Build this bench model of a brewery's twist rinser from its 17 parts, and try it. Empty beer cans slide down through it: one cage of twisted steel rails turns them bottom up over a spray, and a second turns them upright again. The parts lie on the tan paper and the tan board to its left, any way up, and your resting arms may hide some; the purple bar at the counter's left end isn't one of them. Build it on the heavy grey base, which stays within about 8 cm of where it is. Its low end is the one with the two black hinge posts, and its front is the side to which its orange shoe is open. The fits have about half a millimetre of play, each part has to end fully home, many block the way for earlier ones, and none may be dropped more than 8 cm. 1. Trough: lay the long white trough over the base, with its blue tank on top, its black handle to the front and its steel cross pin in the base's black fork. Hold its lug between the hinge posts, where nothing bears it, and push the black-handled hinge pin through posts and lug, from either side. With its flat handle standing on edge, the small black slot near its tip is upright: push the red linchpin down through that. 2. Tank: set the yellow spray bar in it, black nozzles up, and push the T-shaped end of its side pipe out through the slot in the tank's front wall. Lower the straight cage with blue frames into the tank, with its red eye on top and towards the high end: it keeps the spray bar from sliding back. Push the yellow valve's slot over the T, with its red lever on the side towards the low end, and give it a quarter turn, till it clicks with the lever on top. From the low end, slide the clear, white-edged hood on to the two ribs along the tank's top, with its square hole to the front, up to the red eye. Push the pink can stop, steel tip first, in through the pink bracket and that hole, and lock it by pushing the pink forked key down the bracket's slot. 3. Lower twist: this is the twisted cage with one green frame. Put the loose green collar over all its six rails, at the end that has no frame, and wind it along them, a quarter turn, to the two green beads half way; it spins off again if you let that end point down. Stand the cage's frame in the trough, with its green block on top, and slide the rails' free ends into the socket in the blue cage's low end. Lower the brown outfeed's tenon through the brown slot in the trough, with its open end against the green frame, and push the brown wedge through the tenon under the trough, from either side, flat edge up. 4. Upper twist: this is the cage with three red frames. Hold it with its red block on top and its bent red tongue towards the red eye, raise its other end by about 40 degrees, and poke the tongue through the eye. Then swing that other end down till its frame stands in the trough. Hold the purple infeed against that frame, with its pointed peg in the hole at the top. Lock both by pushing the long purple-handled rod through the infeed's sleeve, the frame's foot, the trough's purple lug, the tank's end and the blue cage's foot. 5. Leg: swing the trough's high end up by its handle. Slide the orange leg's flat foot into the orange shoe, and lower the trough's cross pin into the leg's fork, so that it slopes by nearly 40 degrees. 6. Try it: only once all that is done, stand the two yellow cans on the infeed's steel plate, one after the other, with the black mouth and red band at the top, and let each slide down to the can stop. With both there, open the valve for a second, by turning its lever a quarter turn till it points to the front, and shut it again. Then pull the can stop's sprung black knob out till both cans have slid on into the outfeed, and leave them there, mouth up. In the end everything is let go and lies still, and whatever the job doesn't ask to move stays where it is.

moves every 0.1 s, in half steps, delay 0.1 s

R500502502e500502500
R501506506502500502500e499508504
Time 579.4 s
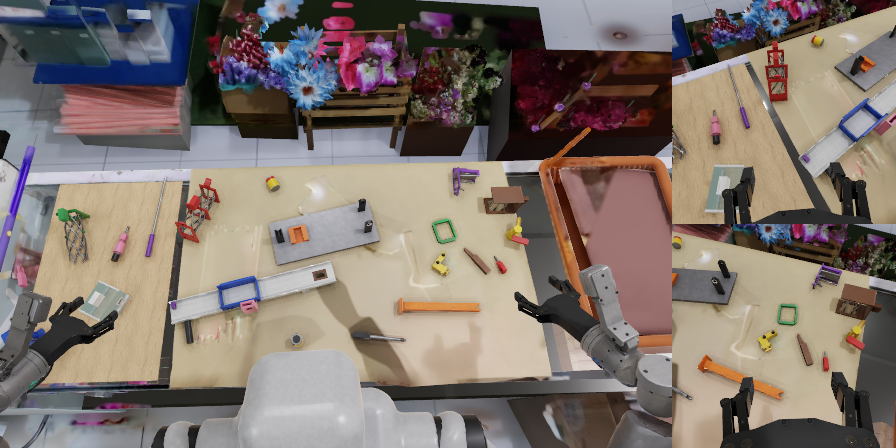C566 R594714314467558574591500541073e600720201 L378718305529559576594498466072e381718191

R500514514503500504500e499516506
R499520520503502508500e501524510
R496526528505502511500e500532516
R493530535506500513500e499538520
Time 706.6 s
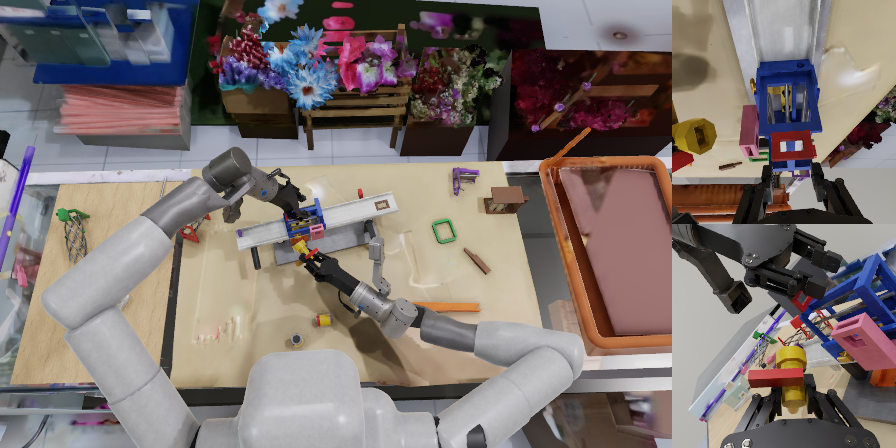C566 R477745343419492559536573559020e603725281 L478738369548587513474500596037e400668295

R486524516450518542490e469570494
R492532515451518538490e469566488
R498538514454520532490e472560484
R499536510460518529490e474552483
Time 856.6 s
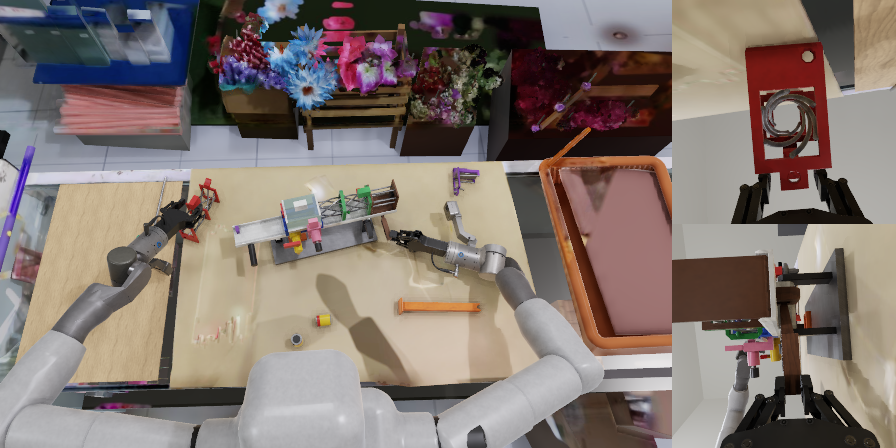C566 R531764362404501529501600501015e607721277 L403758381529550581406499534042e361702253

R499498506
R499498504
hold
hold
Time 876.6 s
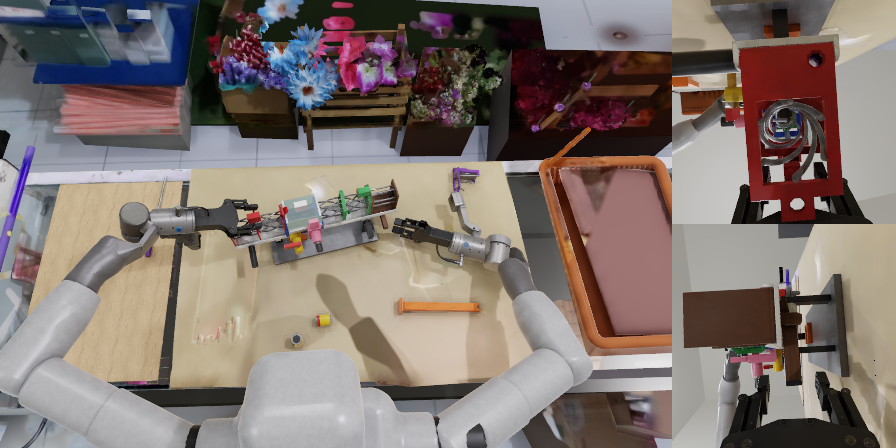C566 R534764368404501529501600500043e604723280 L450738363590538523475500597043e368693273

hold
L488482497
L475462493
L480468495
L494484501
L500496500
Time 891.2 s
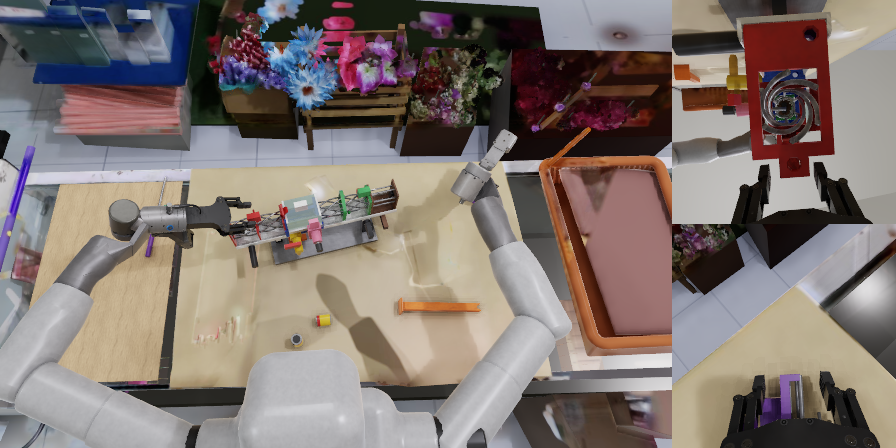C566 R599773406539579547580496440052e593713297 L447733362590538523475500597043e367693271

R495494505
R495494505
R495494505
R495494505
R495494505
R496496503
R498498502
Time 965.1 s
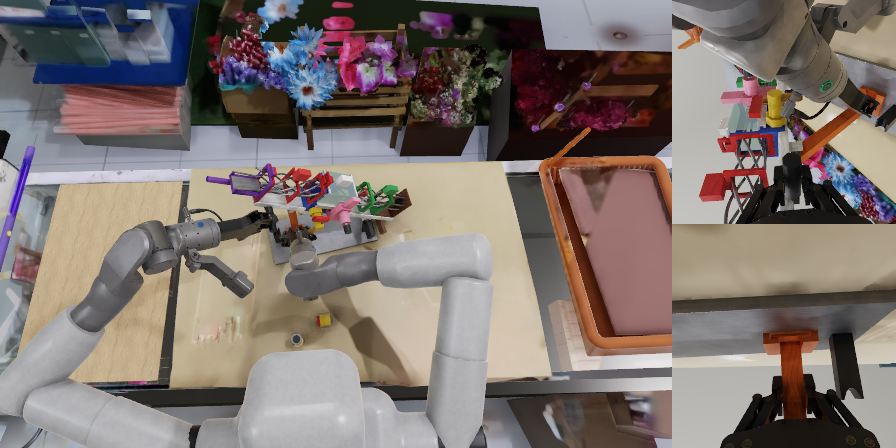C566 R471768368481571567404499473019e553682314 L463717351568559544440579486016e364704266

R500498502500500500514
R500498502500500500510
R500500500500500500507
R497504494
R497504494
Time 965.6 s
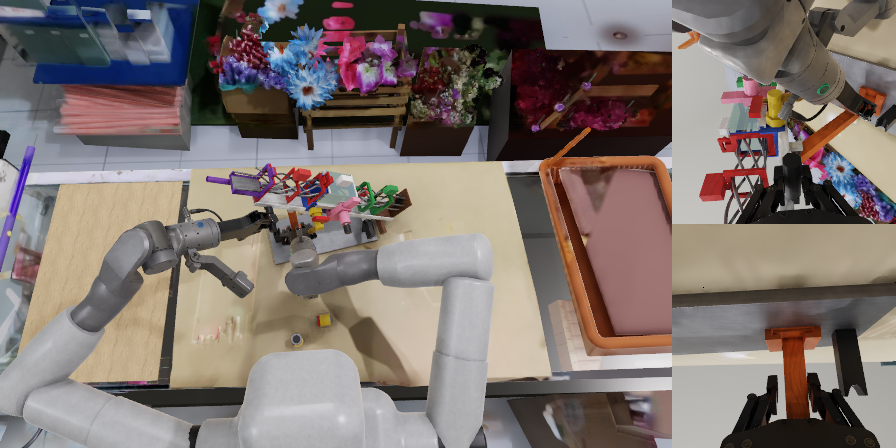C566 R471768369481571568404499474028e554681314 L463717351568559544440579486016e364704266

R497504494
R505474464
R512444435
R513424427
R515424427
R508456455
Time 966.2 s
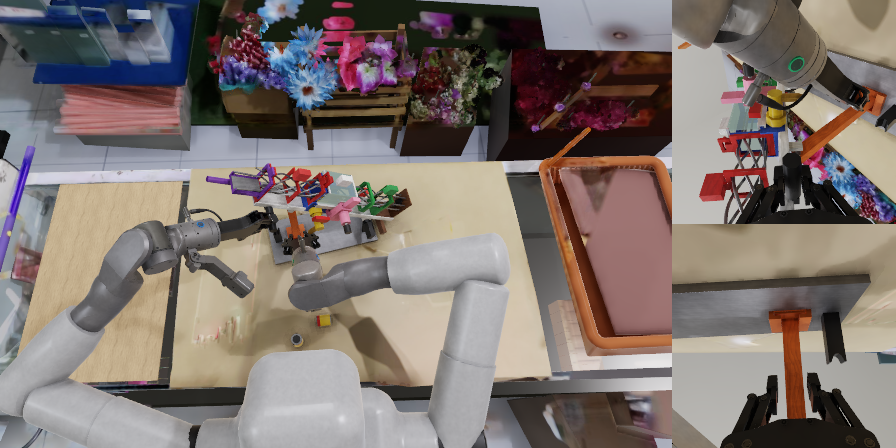C566 R474757358481571568403499474028e558676311 L463717351568559544440579486016e364704266

R498486484e499478490
R501502496e495488495
hold
R501504496
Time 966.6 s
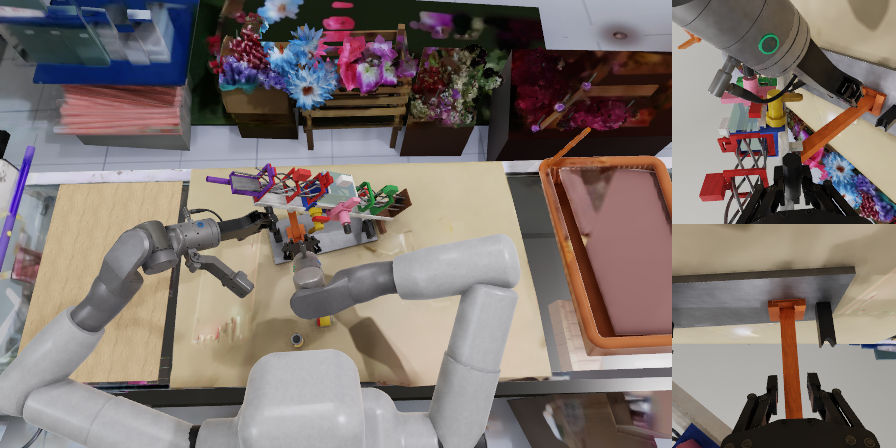C566 R475753354481571568404499474028e560671309 L463717351568559544440579486016e364704266

R501504496
R501504496
R501502496
R501502496
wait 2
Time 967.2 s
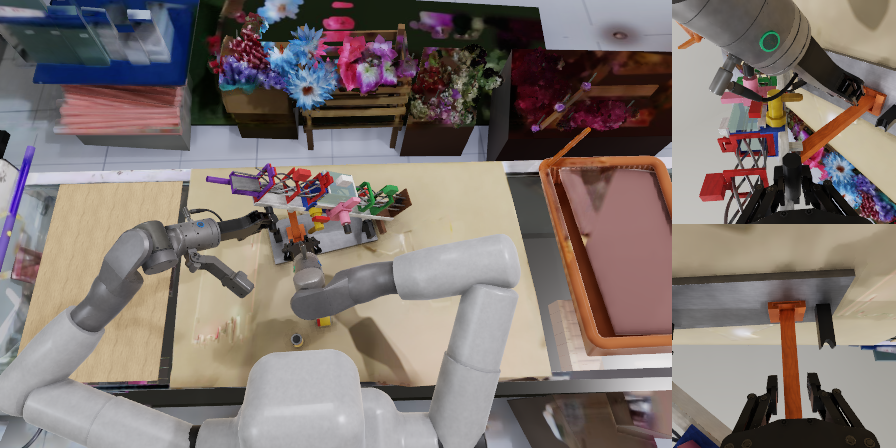C566 R475753354481571568404499473028e560672309 L463717351568559544440579486016e364704266

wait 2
R501502496496500501500e508506501
R500502486489500507500e530526504
R503500474478498515500e562552504
R516496470471498523500e591576495
R534488474470502526500e609594482
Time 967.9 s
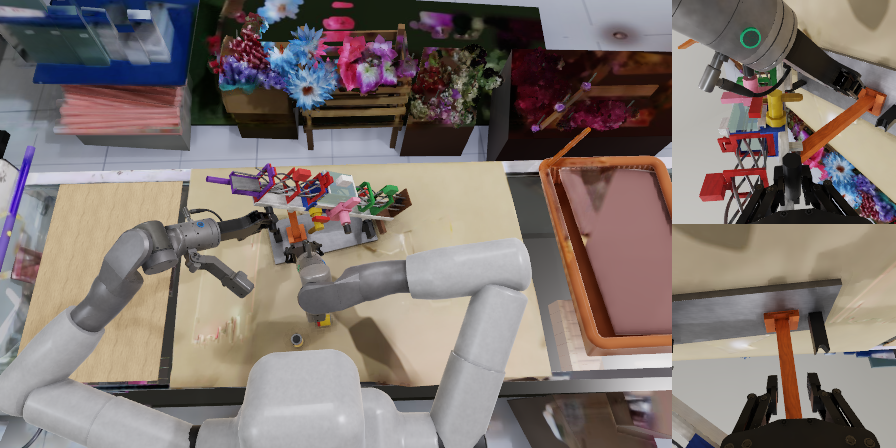C566 R476753350475577559404490472028e569679308 L463717351568559544440579486016e364704266

R559484483472504527500e616602462
R586484493477506525500e619600438
R613488502481510520500e613590418
R628494504486512512500e599574404
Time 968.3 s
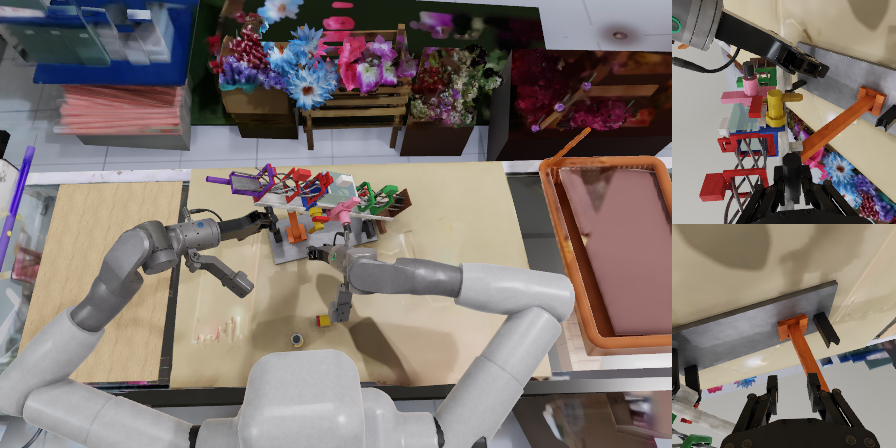C566 R490749347462581546407469478028e591697299 L463717351568559544440579486016e364704266

R633498503493512505500e581552401
R623502498496512499500e562532407
R598504492497508496500e544518427
R561504494499506496500e524508455
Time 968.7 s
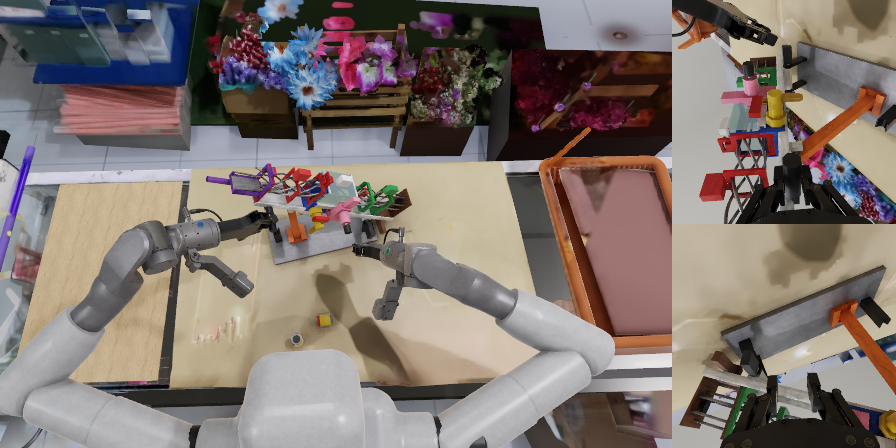C566 R515749347463582544407466486028e607707281 L463717351568559544440579486016e364704266

R525502497e508502481
R506502499
hold
hold
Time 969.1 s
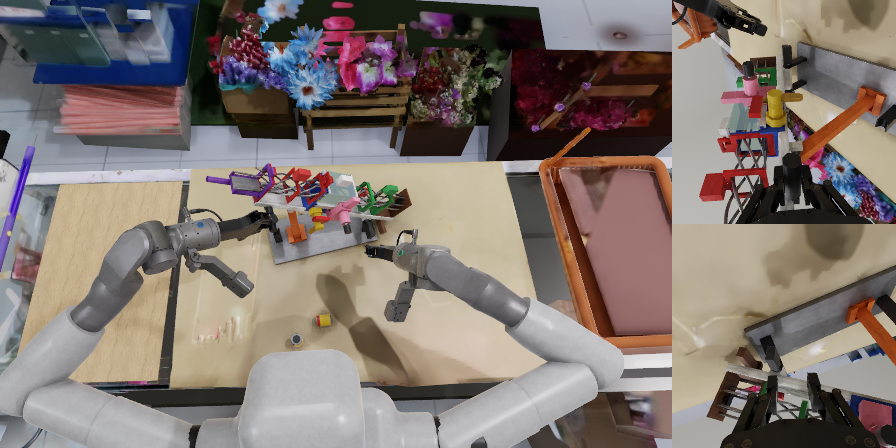C566 R520749347465582545406467488028e610708275 L463717351568559544440579486016e364704266

hold
R515496510502502500500e505500491
R555482531508508501500e517500464
R612466555516518500500e529496427
R668454562523526497500e533484397
R708444549524528487500e529466381
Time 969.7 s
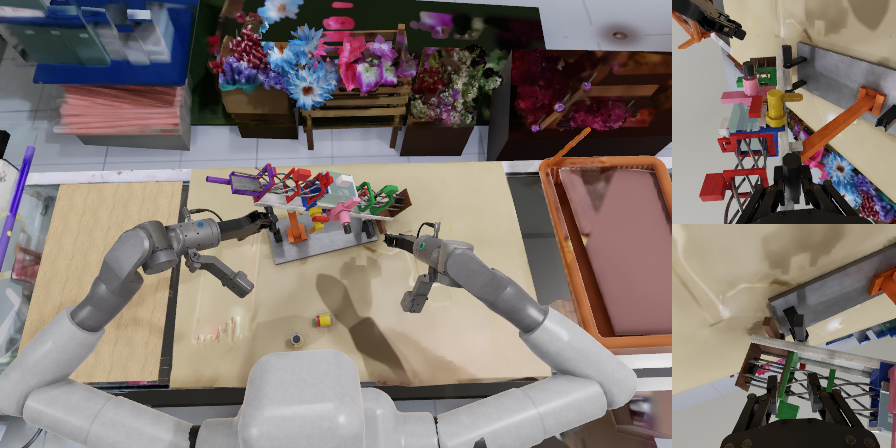C566 R536744354469578554406468492028e613706266 L463717351568559544440579486016e364704266

R727434523519526474500e519446379
R716422501516522466500e506432392
R681414487514518466500e493426408
R642428478507512465500e487424430
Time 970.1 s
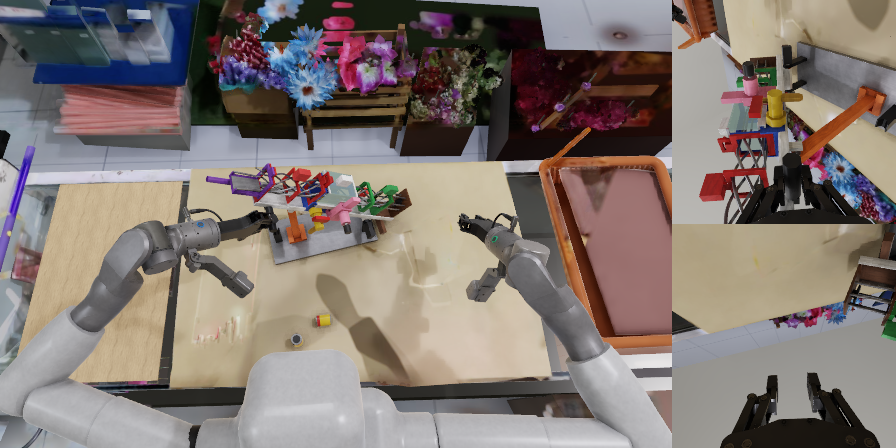C566 R578730358492572569401485504028e617697245 L463717351568559544440579486016e364704266

R585454483501508476500e489450462
R529486494499502492500e496480487
R506498499
hold
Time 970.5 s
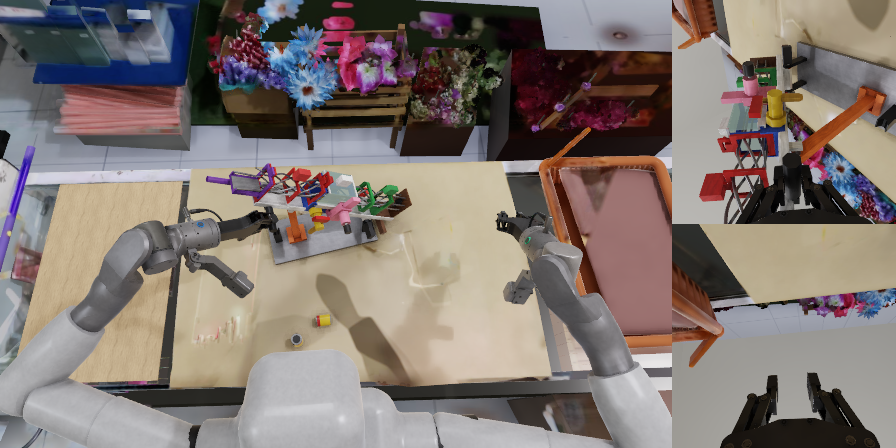C566 R593722356505571570400499508028e615688236 L463717351568559544440579486016e364704266

hold
hold
L498502498500500500520
L498502498500500500520
L498502500500498500516
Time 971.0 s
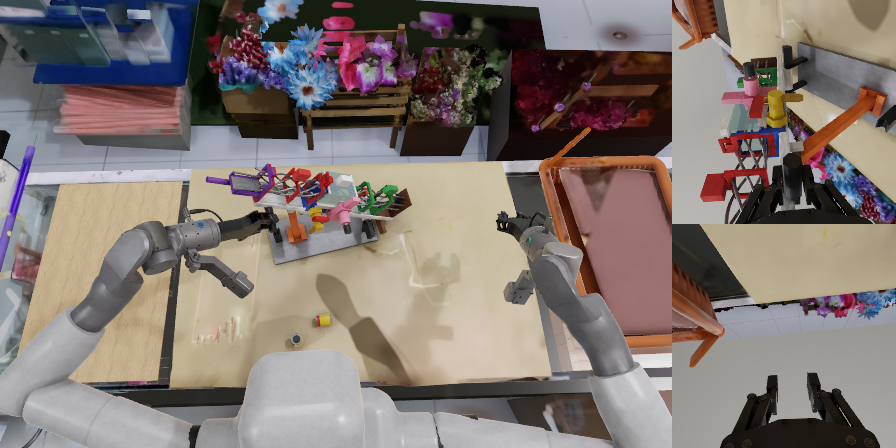C566 R593722356505571570400499508028e615687236 L463717351568559544441579486025e364704266

L496502501
L496504501
L494504501
L494502501
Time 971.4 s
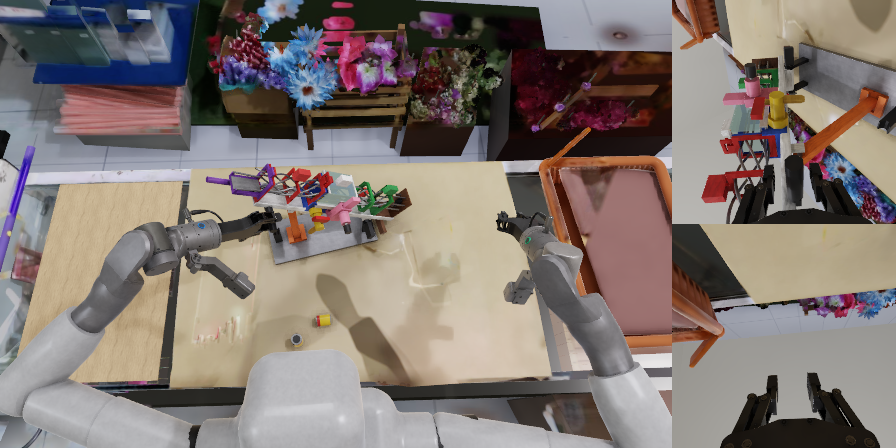C566 R593722356505571570400499508028e615687236 L463717351568558544441579486034e364704266

L494502501
L496502501
L496502501
L496502501
L496502501
L496502501
L496502501
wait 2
L490496497e499496496
L473482489499500504500e492484481
L454464478e489474462
L441448472e486472448
L439444470e487480444
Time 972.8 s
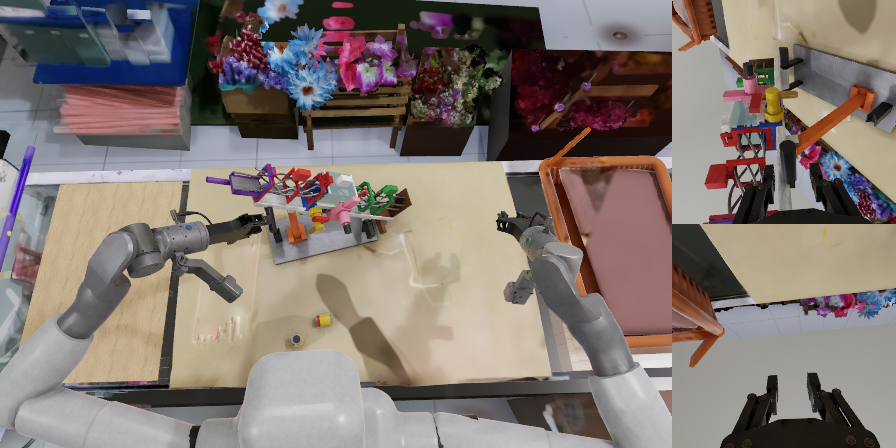C566 R593722356505571570400499508028e615687236 L457713347567560543440578485034e363701261

L451450472502498498500e490488452
L468464482e494496469
L485484492e498500486
L496496499
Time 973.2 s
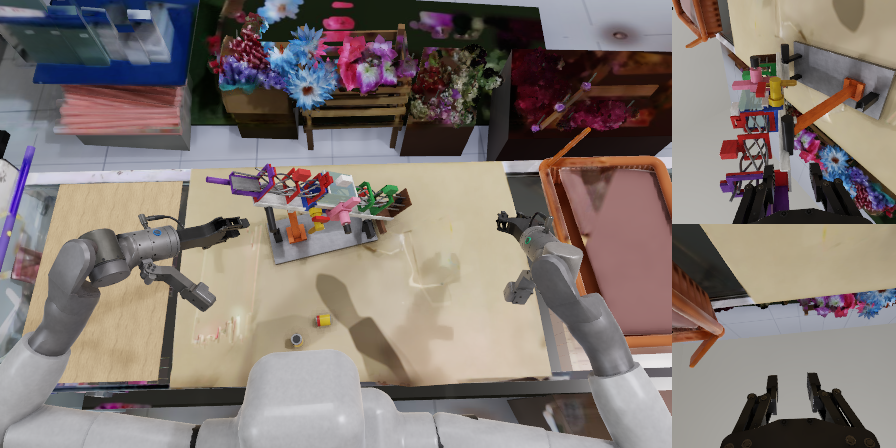C566 R593722356505571570400499508028e615687236 L449705342567559544440579485034e361699253

hold
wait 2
L504514497494502497500e500500502
L518550486477506493500e503500510
L534598472453510488500e505500523
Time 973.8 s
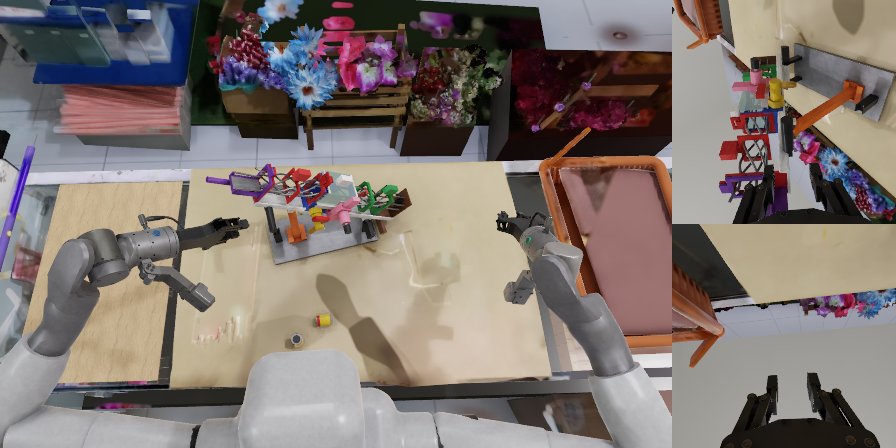C566 R593722356505571570400499508028e615687236 L449707341569560541441579483034e361699253

L546638453434514483500e508500535
L549658434418512481500e509502541
L547664417408508480500e512506546
L540660404404504480500e514510548
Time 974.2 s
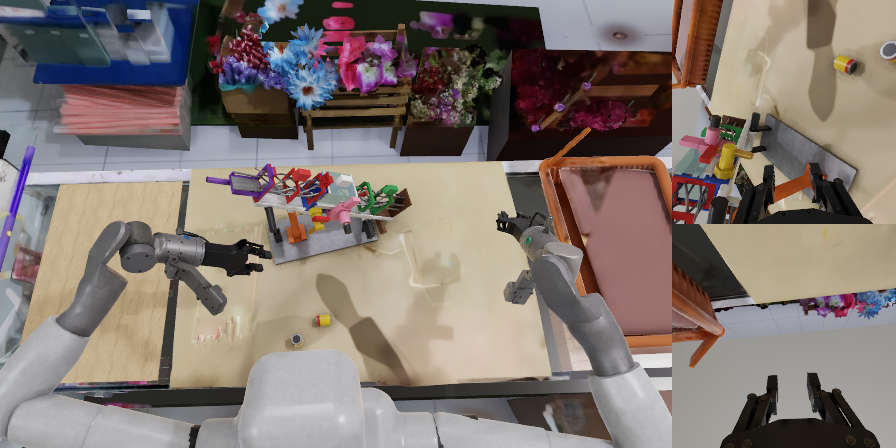C566 R593722356505571570400499508028e615687236 L459733330580560503449570450034e362700260

L531648399404500482500e514514548
L521630402407496486500e516518546
L511612411416492491500e515518540
L504592424432490495500e514516532
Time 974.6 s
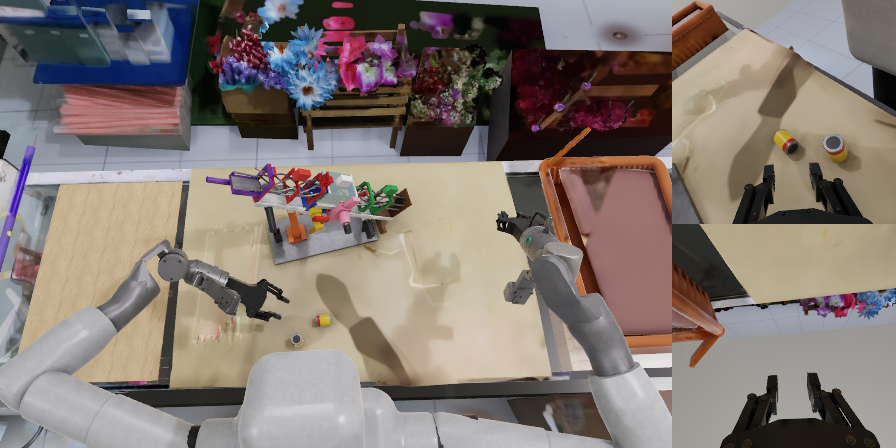C566 R593722356505571570400499508028e615687236 L466760310587538470458529414034e365702269

L497570441450492498500e511514524
L496542465470494500500e506510513
L498520484488498500500e503504506
L501506496
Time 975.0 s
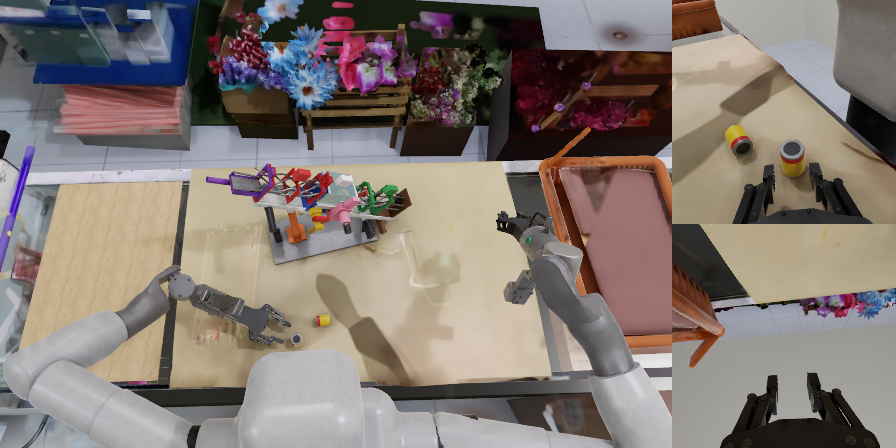C566 R593722356505571570400499508028e615687236 L466771300590526465463502407034e367704273

hold
hold
hold
L506502497498500500521
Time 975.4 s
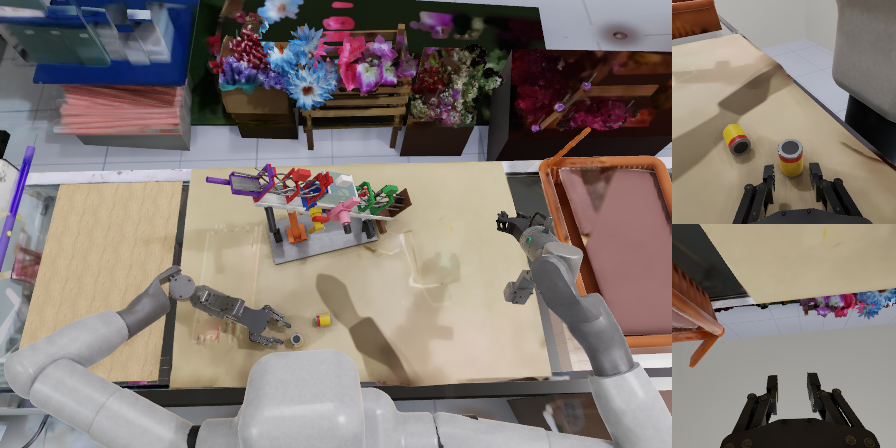C566 R593722356505571570400499508028e615687236 L466772300590526465463502407034e367704273

L511504495500500500521
L511504493500500502512
L509502493
L509502493e497516494
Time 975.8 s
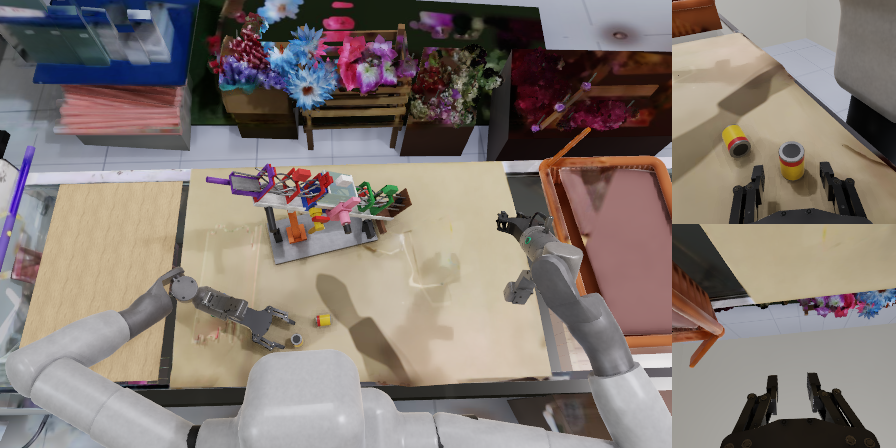C566 R593722356505571570400499508028e615687236 L468773300590527465463501407054e368705274

L509502495e497518494
L509500495
L508500497
L506500497
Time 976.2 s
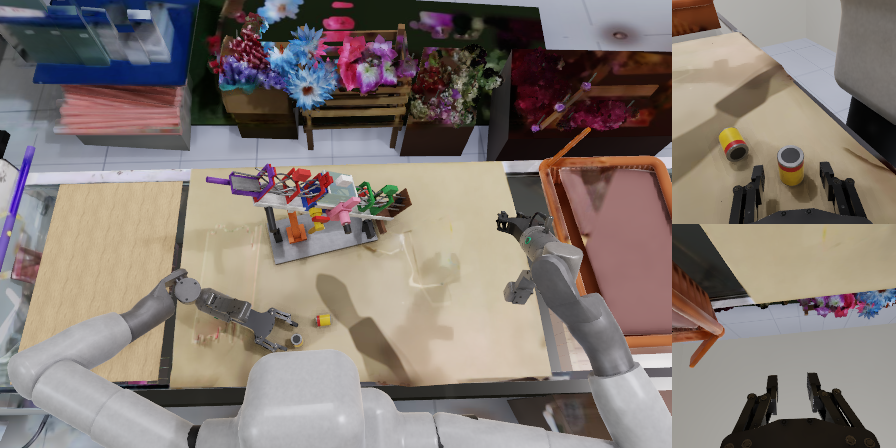C566 R593722356505571570400499508028e615687236 L469773299590527465463501407054e367707273

L506500497
L508500497
L508502497
L506502497
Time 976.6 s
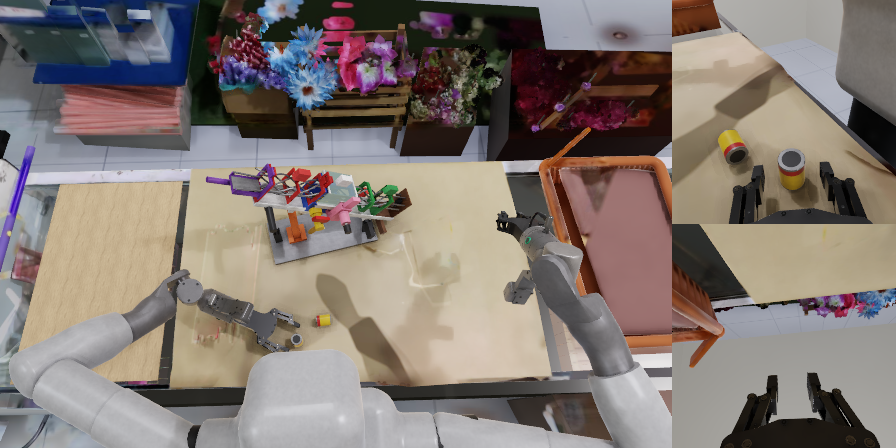C566 R593722356505571570400499508028e615687236 L470773298590527465463501407054e368707274

L506500497
L506500497
L507500495
L507500495
